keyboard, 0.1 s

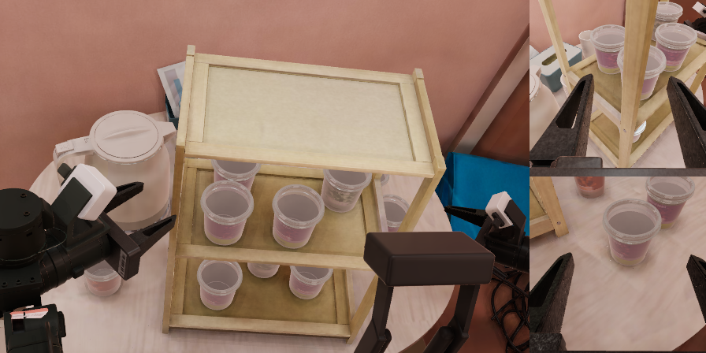R 422 865 678, -80 29 53, 55 -1 84, 89. L -52 623 483, 69 14 71, 72 1 -70, 59. Camera 954, 10 75 66, 99 -13 0

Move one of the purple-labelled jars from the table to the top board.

R> a2 f5 w4 q1 x1 L> a1 x1
